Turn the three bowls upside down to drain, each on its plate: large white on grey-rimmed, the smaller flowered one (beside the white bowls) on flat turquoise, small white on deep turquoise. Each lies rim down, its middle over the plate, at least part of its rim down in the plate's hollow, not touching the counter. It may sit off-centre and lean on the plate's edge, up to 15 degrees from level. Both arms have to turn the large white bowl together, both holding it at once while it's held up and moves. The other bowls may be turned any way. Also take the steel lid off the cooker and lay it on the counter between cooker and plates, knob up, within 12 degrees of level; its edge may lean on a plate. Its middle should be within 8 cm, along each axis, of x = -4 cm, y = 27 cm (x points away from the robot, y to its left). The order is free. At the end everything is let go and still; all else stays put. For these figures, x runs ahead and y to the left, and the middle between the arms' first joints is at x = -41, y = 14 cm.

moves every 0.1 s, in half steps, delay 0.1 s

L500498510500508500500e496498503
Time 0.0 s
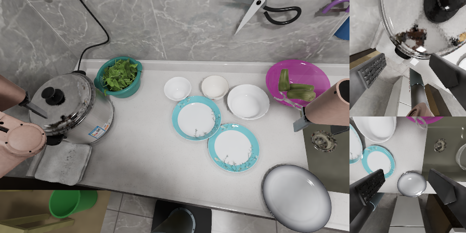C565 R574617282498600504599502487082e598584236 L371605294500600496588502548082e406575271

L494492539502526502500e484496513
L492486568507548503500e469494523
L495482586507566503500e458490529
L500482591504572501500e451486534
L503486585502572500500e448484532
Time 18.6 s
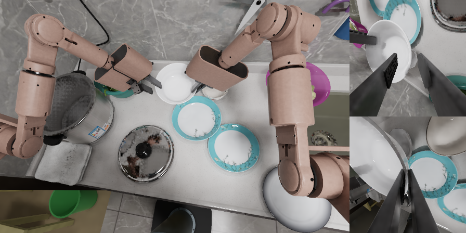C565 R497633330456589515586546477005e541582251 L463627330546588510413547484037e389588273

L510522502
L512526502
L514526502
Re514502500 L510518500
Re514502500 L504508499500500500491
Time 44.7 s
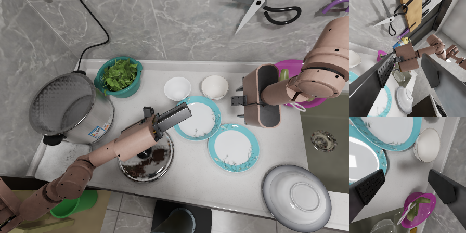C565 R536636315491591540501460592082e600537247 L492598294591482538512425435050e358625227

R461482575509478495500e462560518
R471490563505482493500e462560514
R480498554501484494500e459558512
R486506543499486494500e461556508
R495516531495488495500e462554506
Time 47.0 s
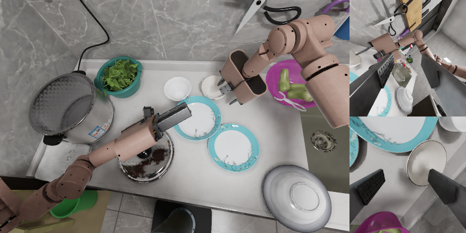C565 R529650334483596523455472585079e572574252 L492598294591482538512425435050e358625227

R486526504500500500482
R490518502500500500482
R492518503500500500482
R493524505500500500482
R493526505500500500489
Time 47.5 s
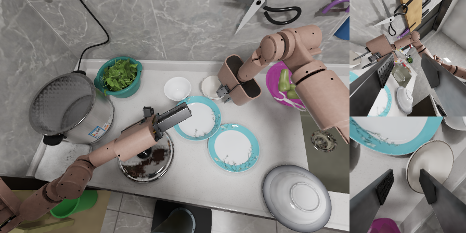C565 R527655334484596523455472585048e569575252 L492598294591482538512425435050e358625227

R495528505
R497520505
R496508503500500500491
R498500500500500500491
R500500500500500500482
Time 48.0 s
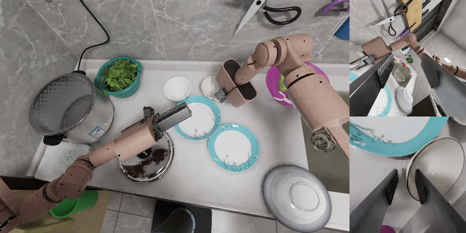C565 R526661336484596523455472585030e566576252 L492598294591482538512425435050e358625227

R500500500500500500482
R500500500500500500487
R500500500500500500490
hold
hold
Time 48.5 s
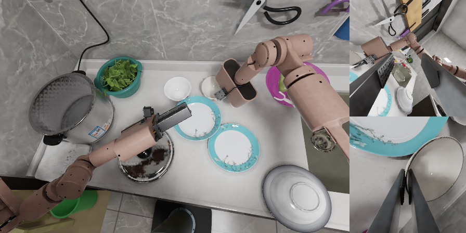C565 R525661336484596523455472585005e566576252 L492598294591482538512425435050e358625227

hold
R500488500
R500476500
R500472500
R500470502
R500470502
R500470502
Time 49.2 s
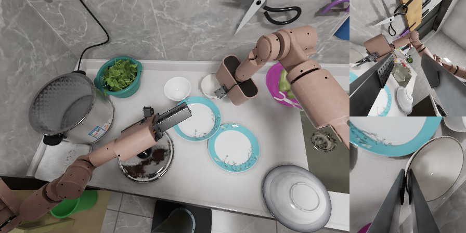C565 R525656335484596522454473585005e567575253 L492598294591482538512425435050e358625227

R500472502
R500472502
R500472502
R500470502
R500470500
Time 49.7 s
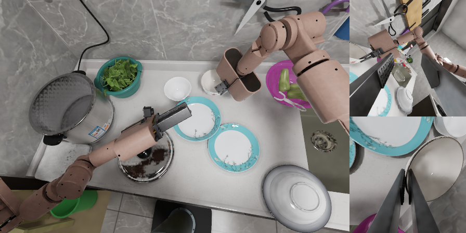C565 R525648335484596522454473585005e569572254 L492598294591482538512425435050e358625227

R500470500
R502470502
R500472502
R500484502
R500494502
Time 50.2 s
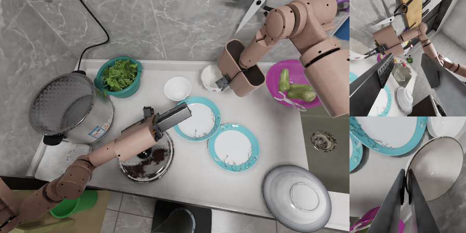C565 R525641335484596522454473585005e570569255 L492598294591482538512425435050e358625227

hold
hold
R496498490497494496496e494494503
R493494465492480485496e483480511
R494484436483462470496e468462517
R503470415477448459496e455446521
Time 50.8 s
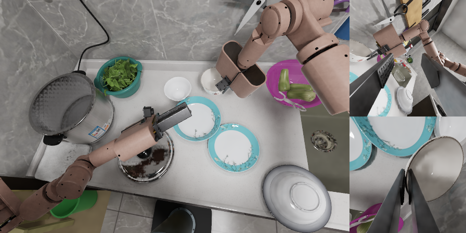C565 R525640330490598516444481580005e568566256 L492598294591482538512425435050e358625227

R520452408472444452496e449434522
R543432412471446446496e442428519
R555414423471452446496e444428515
R555410437474462449496e449434510
R546418455481474458496e460448504
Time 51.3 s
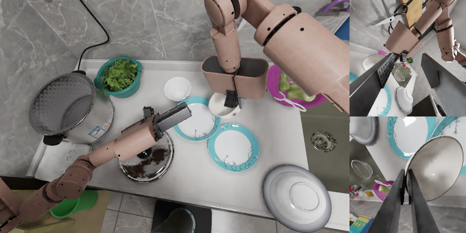C565 R533627308529596495415528545005e556551260 L492598294591482538512425435050e358625227

R529446475490486475496e476468502
R511478492496494490496e492488501
R502494500
R500500502
hold
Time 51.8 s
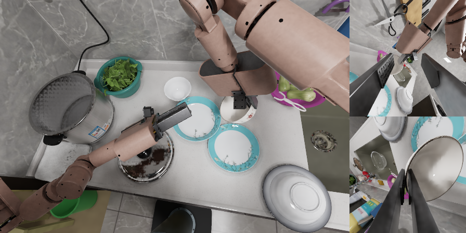C565 R540615302548587491418548531005e551544261 L492598294591482538512425435050e358625227

hold
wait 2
L510502496505502503500e505498505
L531506489514506514500e517496520
L558512483526512524500e534490537
L578520478542518536500e551482553
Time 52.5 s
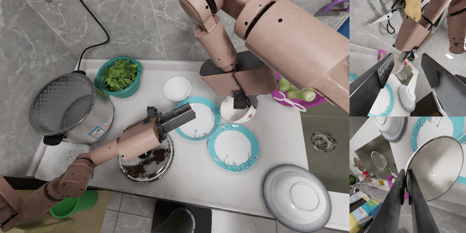C565 R540615302548587491418548531005e550544261 L497600293593486534515431429050e360624230

L586528479547522543500e560474564
L582534483552524549500e570466570
L569540491555524552500e572460570
L555540500555522552500e569456564
L538536508550520549500e563454557
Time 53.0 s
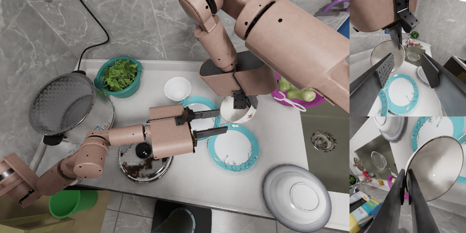C565 R540615302548587491418548531005e550544261 L515609289598515515519474405050e374618245

L523528515543516542500e554458546
L513518516531512532500e539466532
L505510509519506517500e523478519
L503502504507502507500e507492507
hold
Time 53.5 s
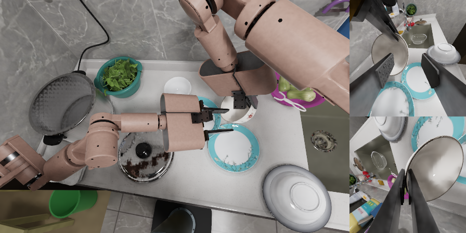C565 R540615302548587491418548531005e550544261 L521617291590542513508513401050e387608255

hold
hold
hold
L512506502e508498499
L541522506500500498500e530492495
L560530507e543488493
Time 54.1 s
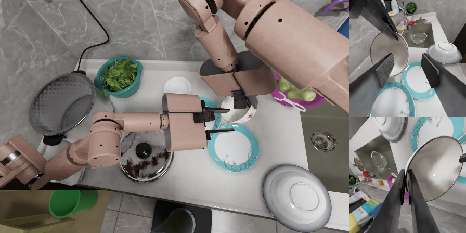C565 R540615302548587491418548531005e550544261 L523618292589543513508514401050e388608255

L549524505e538488494
L522510499e518494497
L506500497
hold
hold
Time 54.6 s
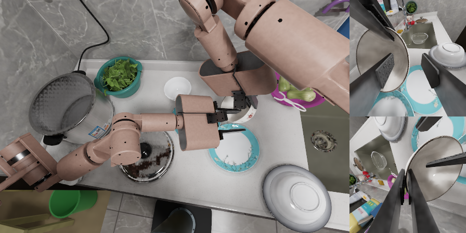C565 R540615302548587491418548531005e550544261 L530623293589543513508514401050e394606254

hold
L500500500500500500491
L500500500500500500491
L500500500500500500482
L500502500500500500482
L500500500500500500482
L500500500500500500483
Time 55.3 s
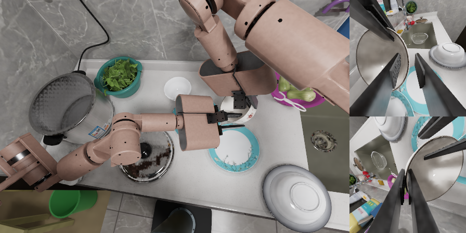C565 R540615302548587491418548531005e550544261 L530623293590543513508514401025e394606254

L500500500500500500488
L500500500500500500492
L500500500498500500495
L500500500500500500495
L500500500500500500495
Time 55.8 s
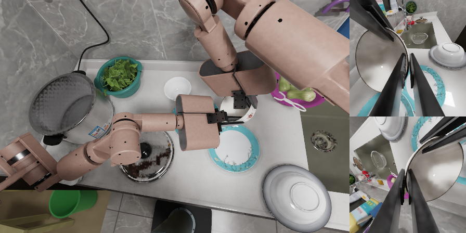C565 R540615302548587491418548530005e550544261 L531623293589543513508514401006e395606255

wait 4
R500498498500502500540
R500500498500502500540
R500500500500498500540
R500500500500498500539
R500500500498498500524
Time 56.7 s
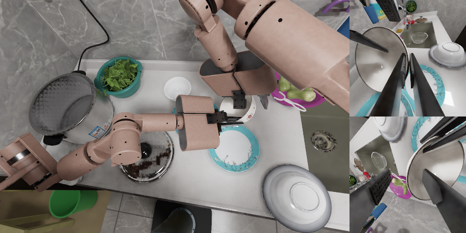C565 R540615302548587491418548532067e550544261 L530623293589543513508513401006e394606255

R500500500498498500505
hold
hold
hold
hold
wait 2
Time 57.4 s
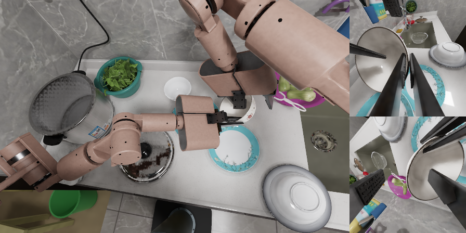C565 R540615302548587491418548532081e550544261 L530623293589543513508513401006e394606254

hold
L499502494493500497495e497504496
L501506478478496491495e496512484
L503512455457492486495e491524471
L501518431436492481495e489534455
L500514419417488476495e487542439
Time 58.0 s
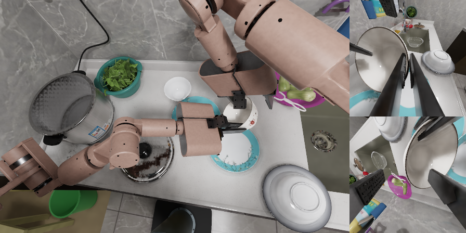C565 R540615302548587491418548531081e550544261 L532624285592538506511489401006e393609250

L497508415403484473495e482546426
L491500416392484470495e481546414
L483492428382482468495e477546404
L473486443375480467495e474540397
L461486459373480467495e473534389
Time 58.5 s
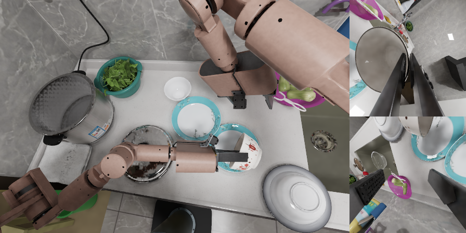C565 R540615302548587491418548531081e550544261 L529622265599510496507409459006e389620229

L450490479375480465495e472526387
L441496497379480464495e472518387
L434508508383480463495e473510391
L429518515393480464495e474502399
L426526518406482468495e477496406
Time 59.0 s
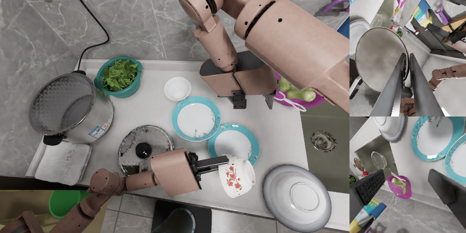C565 R540615302548587491418548531081e550544261 L515620264596483521473428564006e382626202

L430530519421484472495e482492420
L440532515436486476495e484492436
L453526509453488481495e487492453
L472516502474492490495e491494471
L490506500491498495495e498498488
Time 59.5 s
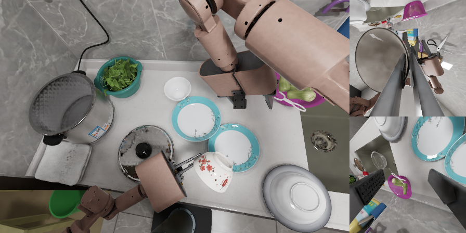C565 R540615302548587491418548531081e550544261 L500627268588481544453482587006e378625185

hold
hold
hold
hold
R492512487495506507500e508508501
R472544448484522525500e526532498
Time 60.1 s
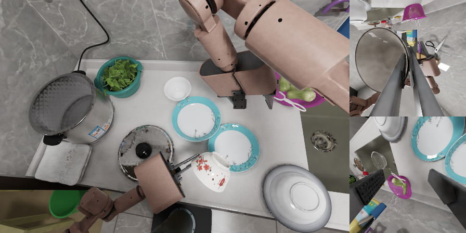C565 R540615302548587491418548531081e550544261 L498628268587482545452486587006e377624183

R445572403469544545500e552564494
R426570378455560560500e569588485
R416544375446572567500e581602473
R423508396441576566500e585606463
R447476431445574561500e580598453
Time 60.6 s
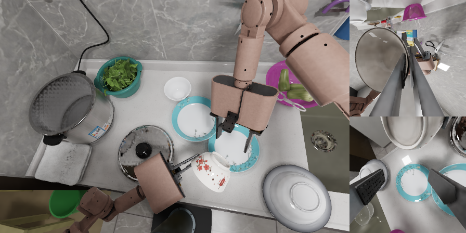C565 R521628275487585449424525560082e565562257 L498628268587482545452486587006e377624183

R474460464451564552500e573584450
R500462484461548538500e556562457
R507476495477530522500e534538470
R506492499491512509500e516516487
hold
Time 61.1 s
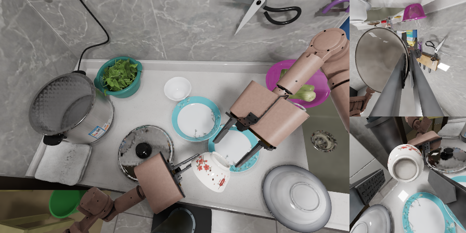C565 R516620268437552443448527581082e579579247 L498628268587482545452486587006e377624183

hold
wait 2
R491508491e501514492
R471522472e503536477
R469524466e504542473
R485514480e502524484
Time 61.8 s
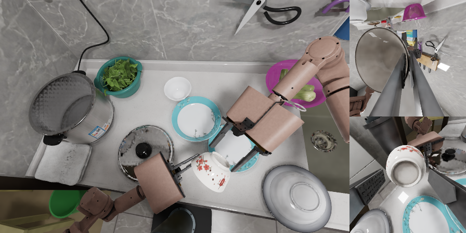C565 R513622265436551442448527581082e580583245 L498628268587482545452486587006e377624183

R497504496
hold
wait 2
R500500500500500500493
R500500500500500500493
R500500500500500500485
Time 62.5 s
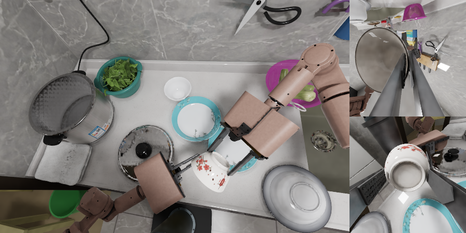C565 R512623263436550442448527581077e580585244 L498628268587482545452486587006e377624183

R500500500500500500485
R500500500500500500485
R500500500500500500485
R500500500500500500485
R500500500500500500493
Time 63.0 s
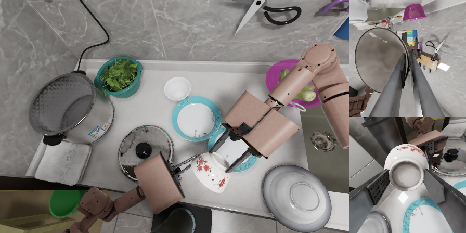C565 R512623263436551442448527581061e580585244 L498628268587482545452486587006e377624183

R500500500500500500493
R500500500500500500493
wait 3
L500500500500500500540
L500500500500500500540
L500500500500500500526
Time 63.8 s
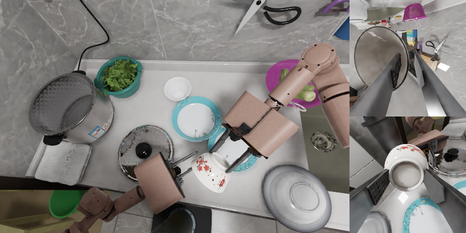C565 R512623263436551442448527581061e580585244 L498628268587481545452486587034e377624183

L500502500500500500506
hold
hold
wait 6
L478504491e482500487
L441512471e454496465
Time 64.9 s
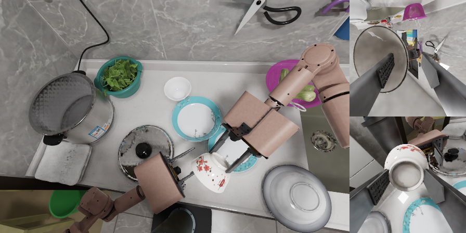C565 R512623263436551442448527581061e580585244 L498628268587481545452487587050e377624183

L434518466e449494459
L465514481e472496478
L491504495
hold
hold
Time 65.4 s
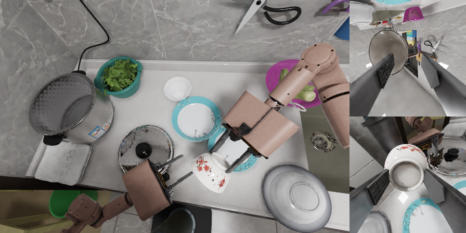C565 R512623263436551442448527581061e580585244 L489630264587481545452486587050e370624177

hold
R502506502506498497490e506498499
R507524509520492487490e510490502
R517546518539480478490e517476507
R531560530554468471490e524462512
R545566542564460466490e528452514
R554560550569450465490e532446513
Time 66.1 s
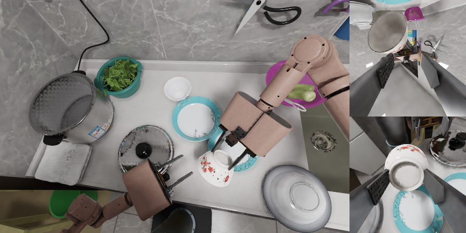C565 R516634268457577454437511577061e584580245 L489630263587481545452486587050e370624177

R557550556570444467490e534442511
R555536554564440470490e534440509
R549522545555440473490e531442507
R537512533543446479490e527448504
R525506520530458485490e521460503
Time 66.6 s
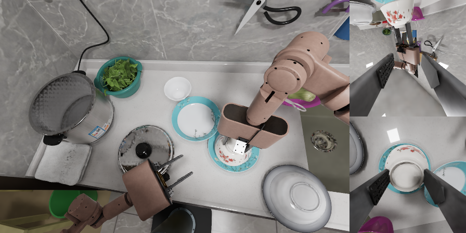C565 R528645280493599491408497539061e591566247 L489630263587481545452486587050e370624177

R516502512517474491490e512476500
R507498505508490497490e504490499
hold
hold
hold
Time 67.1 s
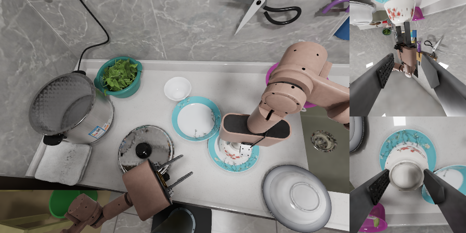C565 R532646282501600506402500519061e594561247 L489630263587481545452486587050e370624177

hold
R500512502
R500524502
R500528500
R500528500
R502526498
R500522498
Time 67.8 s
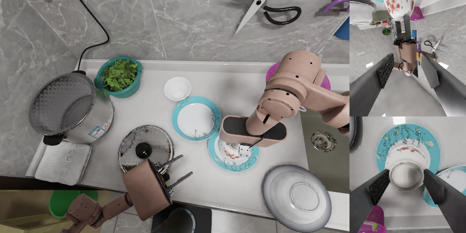C565 R533651283501600506402500519061e594564247 L489630263587481545452486587050e370624177

R500516500
R500512500
R500512500
R500508500498500498516
R500502498498500498516
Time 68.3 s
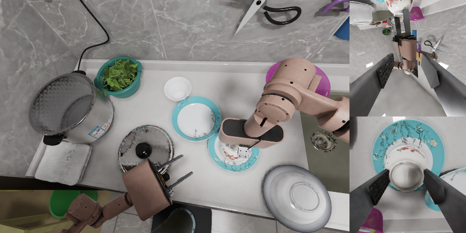C565 R533655283501600506402500519065e594566246 L489630263587481545452486587050e370624177

R498500500500500500507
hold
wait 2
R500488498
R500476498
R500472502
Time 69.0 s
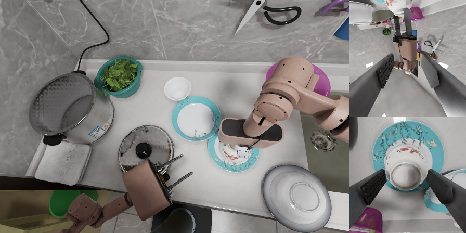C565 R532654283501600506402500519076e593566247 L489630263587481545452486587050e370624177

R502472502
R502472500
R500484500
R500494502
hold
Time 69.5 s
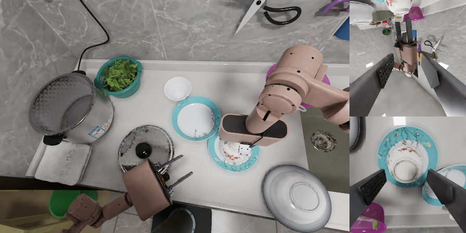C565 R532648283501600506402500519076e594562247 L489630263587481545452486587050e370624177

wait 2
L499502506e502500502
L497502523498496500500e503502508
L495502545494490499500e504504516
L490504568490486498500e508506525
L485504589486482498500e511508535
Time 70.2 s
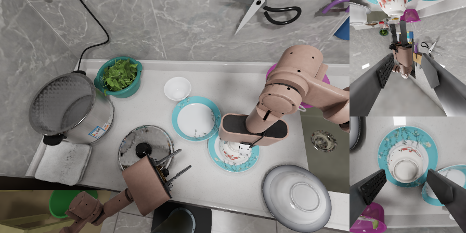C565 R532648283501600506402500519076e594562248 L487631270585483550448490585050e371624180

L482506606484478498500e513510543
L478508619483474497500e516510550
L473510628479474495500e519508556
L468512632475472494500e520506562
L464514633473470494500e520504566
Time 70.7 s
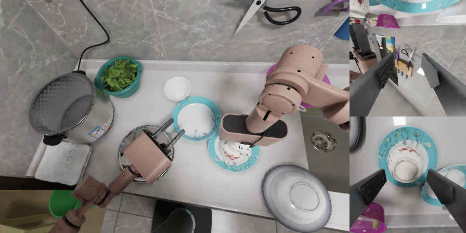C565 R532648283501600506402500519076e594562248 L482634297573490568432505573050e374626190

L462518631468470491500e521502570
L461520625469470493500e523498573
L461524617462472490500e522494578
L462524607462472490500e519492584
L466522596465474493500e523486583
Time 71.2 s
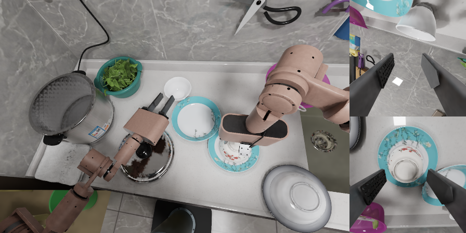C565 R532648283501600506402500519076e594562248 L471641331551511586416530546050e380626208

L472524581463476494500e527482581
L480524564460476492500e526476579
L485522549460478492500e526472577
L491516534460482492500e523470573
L497514521460484492500e523466571
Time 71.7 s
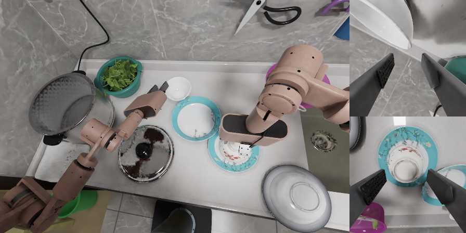C565 R532648283501600506402500519076e594562248 L463650350531544585412547508050e387620230

L501508508461486494500e523464567
L505502495463490496500e522462561
L508498487465492497500e519462556
L507494479467492499500e518462552
L508488474469494499500e517464546
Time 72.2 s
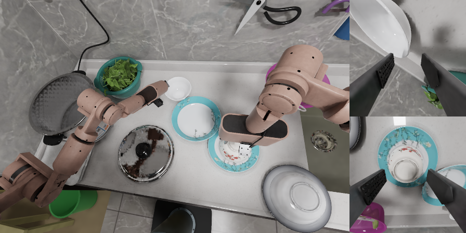C565 R532648283501600506402500519076e594562248 L463653349525568569415549482050e392612245

L508486472474496500500e514466540
L506486471478496501500e511470535
L504486475482498501500e511474529
L505486479484500500500e509478521
L503488483488498502500e506484515
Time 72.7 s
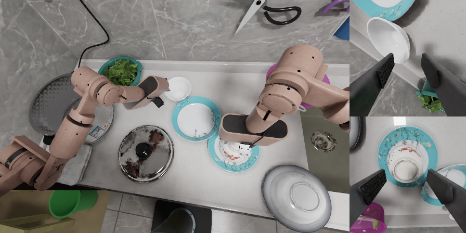C565 R532648283501600506402500519076e594562248 L464651341522584550416542467050e395604255

L503492491e504490510
L502496498e500498502
hold
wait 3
L503512504500502498491
L505522507500502498491
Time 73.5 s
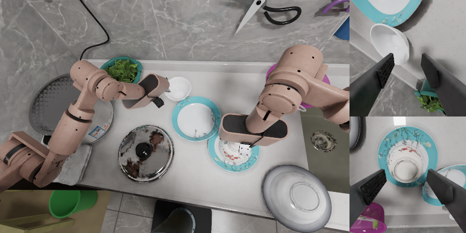C565 R532648283501600506402500519076e594562248 L465650339521585547416541465047e396602257

L505526509498500500492
L505526509498500500495
L506524511
L506524511e494494513
L506524511e494492513
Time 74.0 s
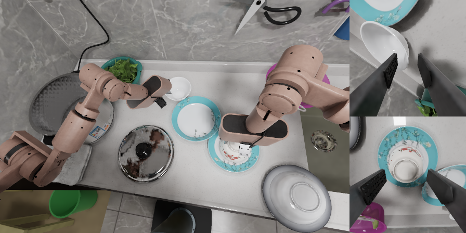C565 R532648283501600506402500519076e594562248 L467656342522586546416541464037e397601258

L504522516
L504516512
L503506504500500500491
L500502500500500500491
L500500500502500500482
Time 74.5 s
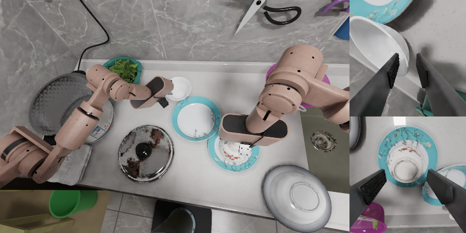C565 R532648283501600506402500519076e594562248 L467660344522586546416541464030e397600260

L500500500502500500482
L500500502500500500488
L498502500498500500490
L500500500500500500495
L500500500500500500496
